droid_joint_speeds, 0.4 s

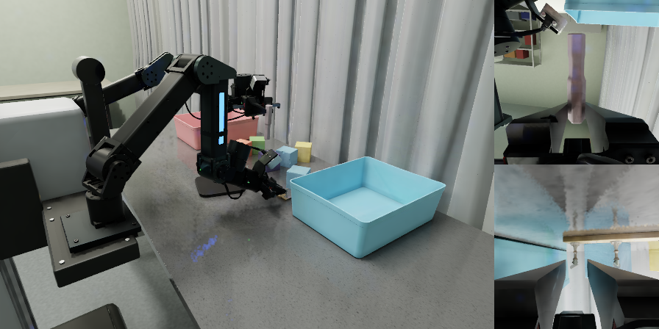R joints 15 143 51 64 24 12, 479 -196 34, 87 -19 -45, 21 98 0, 23. L joints -17 158 122 40 82 -7, 512 -86 245, -16 -99 1, 98 -16 -6, 22. Camera -80 -836 470, 52 76 -39, 82 -57 -1

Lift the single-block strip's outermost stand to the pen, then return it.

[-0.03, 0.08, 0.10, -0.02, -0.03, -0.02, 0.72, 0.00, 0.00, 0.00, 0.00, 0.00, 0.00, 1.00]
